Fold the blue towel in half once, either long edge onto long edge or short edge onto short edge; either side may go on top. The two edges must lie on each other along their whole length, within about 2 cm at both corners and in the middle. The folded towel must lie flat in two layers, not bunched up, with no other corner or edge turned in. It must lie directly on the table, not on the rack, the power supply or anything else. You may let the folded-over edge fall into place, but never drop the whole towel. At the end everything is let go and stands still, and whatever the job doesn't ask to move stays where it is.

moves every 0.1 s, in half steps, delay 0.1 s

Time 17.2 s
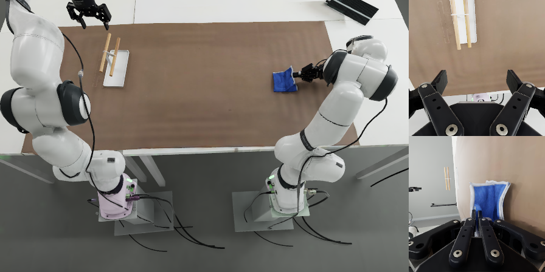C566 R617780456404528506528596498006e630680381 L397703454501600494600498492089e398659340

hold
hold
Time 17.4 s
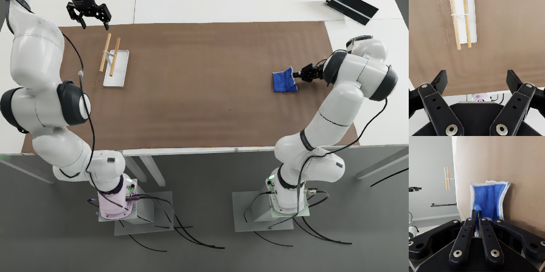C566 R617780456404528506528596498006e630680381 L397703454501600494600498492089e398659340

R524500497500500500533
R549500495500500500533
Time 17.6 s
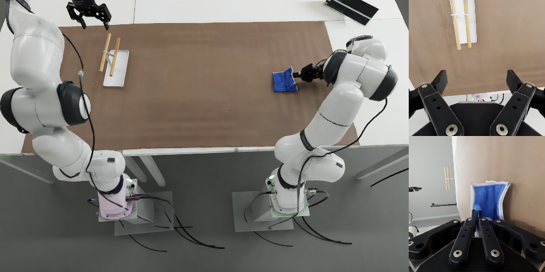C566 R618780456404528506528596498012e630680381 L397703454501600494600498492089e398659340

R577488494500500500533
R597478493499498498521
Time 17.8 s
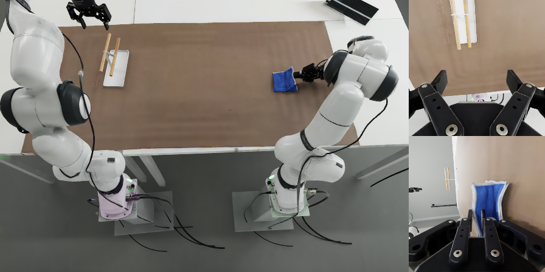C566 R622779455404527508527596498035e632681381 L397703454501600494600498492089e398659340

R593476494499496498508
R589448496496496482500
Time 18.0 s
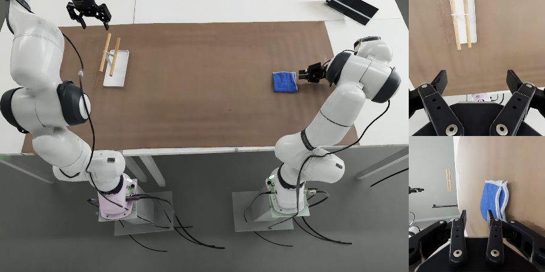C566 R629776455404527509527596499039e634681380 L397703454501600494600498492089e398659340

R583422497493494467500
R567386498491494451500
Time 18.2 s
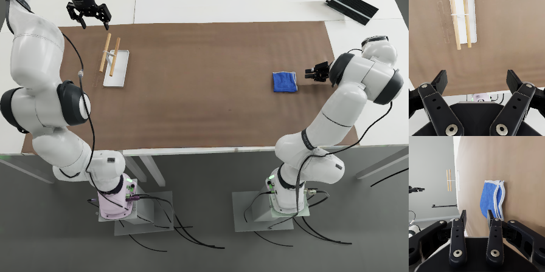C566 R634774454405531508531595499039e634681379 L397703454501600494600498492089e398659340

R551352499491496444500
R527380497493498455500
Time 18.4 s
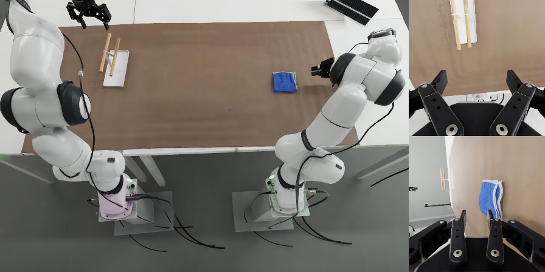C566 R640762455411544506544590498039e631675373 L397703454501600494600498492089e398659340

R510424496495502470500
R503474493497502483500
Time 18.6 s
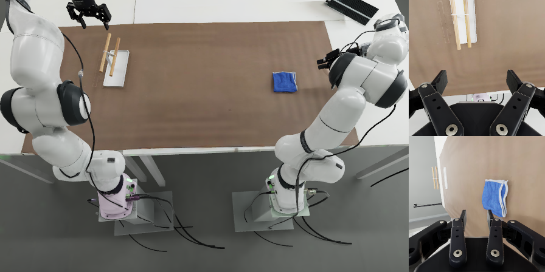C566 R640754455414550506550586499039e628672370 L397703454501600494600498492089e398659340

R502512492495502492500
R505524492494502494500
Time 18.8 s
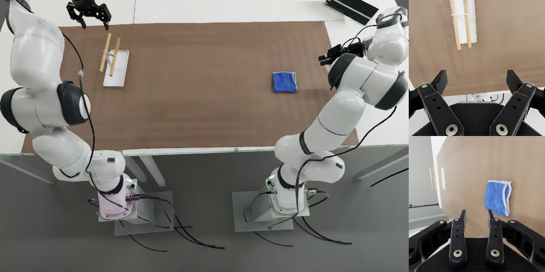C566 R640754455414551506551586499039e627670369 L397703454501600494600498492089e398659340

R506520494494502494500
R504510500497500495500
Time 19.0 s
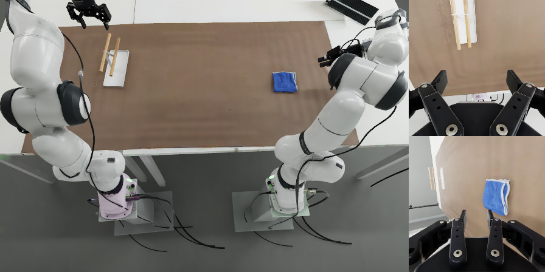C566 R640755454415552506552585497039e627670369 L397703454501600494600498492089e398659340

R504502502
R502498503
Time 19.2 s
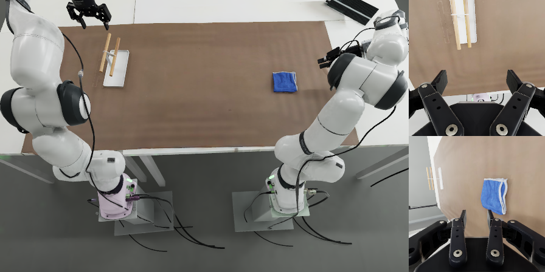C566 R640756454415553506553585497039e627670369 L397703454501600494600498492089e398659340

R502496503
R504494502
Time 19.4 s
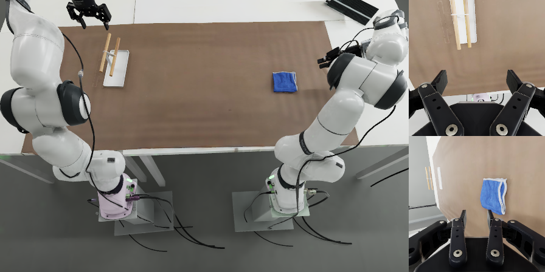C566 R640756454416553505553585497039e626670369 L397703454501600494600498492089e398659340

R504494502
R503494501
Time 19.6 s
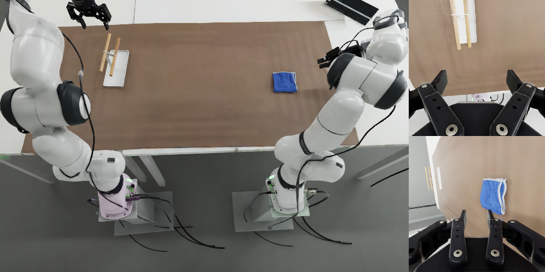C566 R640756454416554505554584497039e626670369 L397703454501600494600498492089e398659340

R500496500
hold
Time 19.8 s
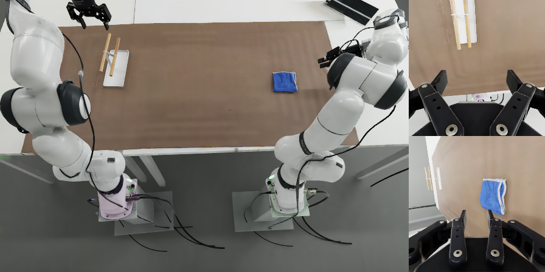C566 R641756454416554505554584497039e626670369 L397703454501600494600498492089e398659340

hold
hold
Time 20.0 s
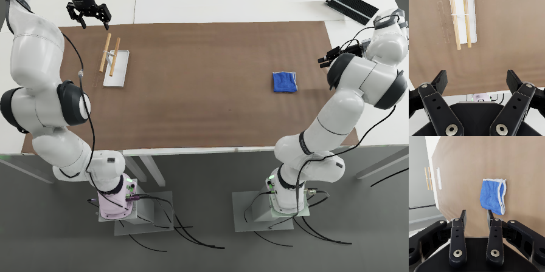C566 R641756454416554506554584497039e626670369 L397703454501600494600498492089e398659340

hold
hold
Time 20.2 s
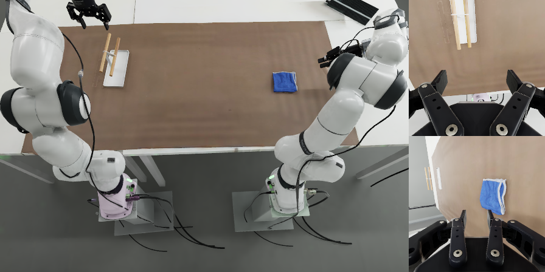C566 R641756454416554505554584497039e626670369 L397703454501600494600498492089e398659340

hold
hold
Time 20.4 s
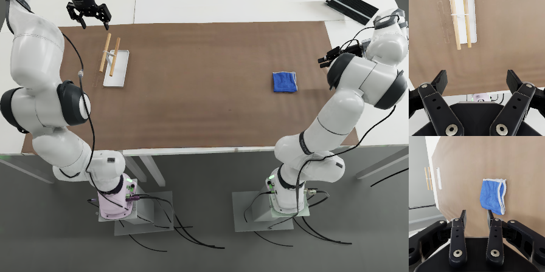C566 R641756454416554505554584497039e626670369 L397703454501600494600498492089e398659340

hold
hold
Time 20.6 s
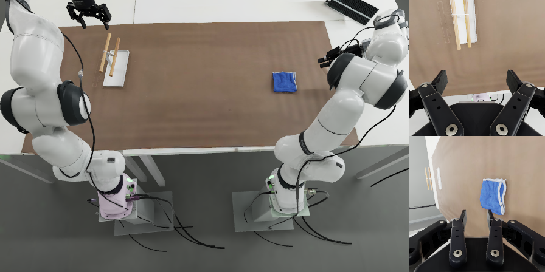C566 R641756454416554505554584497039e626670369 L397703454501600494600498492089e398659340

hold
hold
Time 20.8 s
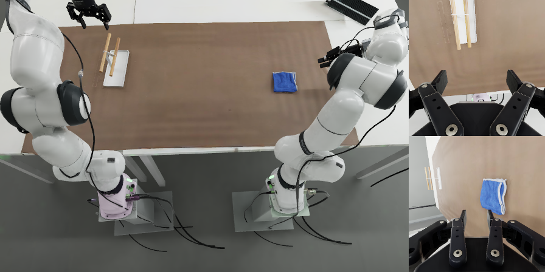C566 R640756454416554505554584497039e626670369 L397703454501600494600498492089e398659340

hold
hold
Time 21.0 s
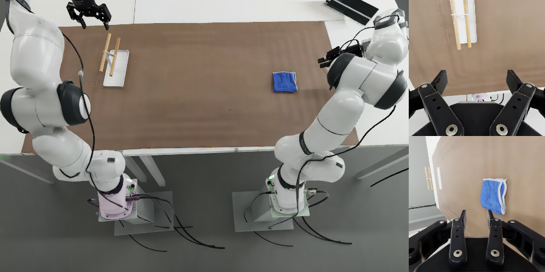C566 R640756454416554505553584497039e626670369 L397703454501600494600498492089e398659340

done
